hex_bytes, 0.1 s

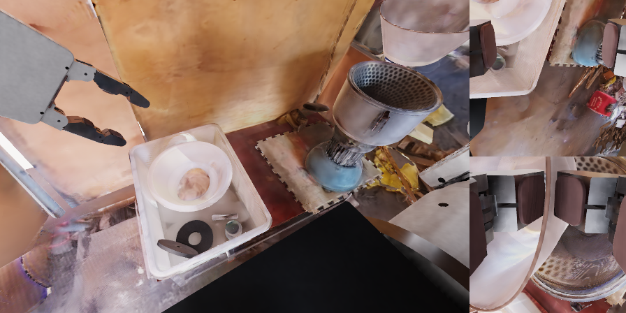R 677 174 643, -17 68 71, 66 62 -44, 16. L -260 323 408, 51 79 35, 58 -62 53, 102. Base. Head -29 48. Camera 956, 0 75 67, 100 0 0

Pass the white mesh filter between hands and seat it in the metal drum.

77C8EB84683276F867D87800800800800800800017800800800800800
